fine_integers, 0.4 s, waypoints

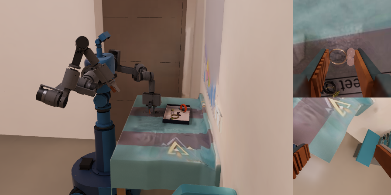R 217 -487 382, 57 0 -82, 48 -81 33, 68. L 366 51 29, 0 1 -100, -99 17 0, 25. Camera 517 -1776 818, -10 93 -34, 99 10 0
21675,-48712,38229,27017,8683,8399,6800,36627,5085,2921,-20211,23983,100,2509

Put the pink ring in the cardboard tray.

21661,-48687,38225,27016,8694,8398,6800,44285,439,10545,-19756,23266,-4738,2172
